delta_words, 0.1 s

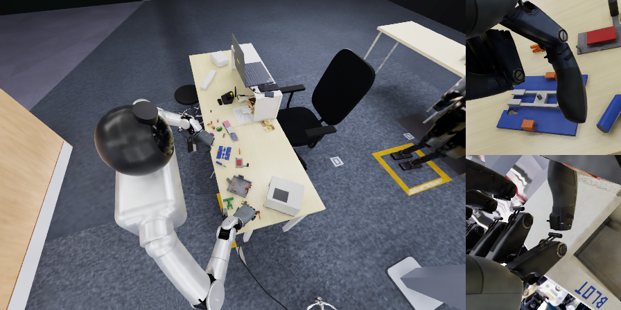R 77 1025 258, 46 86 -20, 45 -4 89, 42, tips 22 89 51, 7 154 133, -22 86 78, -43 102 82, -63 120 75. L -188 949 669, -16 96 -22, -95 -8 30, 49, tips 19 -58 58, 16 -147 140, -18 -101 59, -38 -117 63, -56 -130 67. Camera 1081, 0 83 56, 100 0 0

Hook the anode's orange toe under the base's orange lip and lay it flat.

R left 2 up 3 away 4 tipaway 1 cw 1 tipleft 2 close 42i500500500 L right 4 up 3 near 3 tipaway 1 cw 1 tipright 2 close 3t500500499i500500500
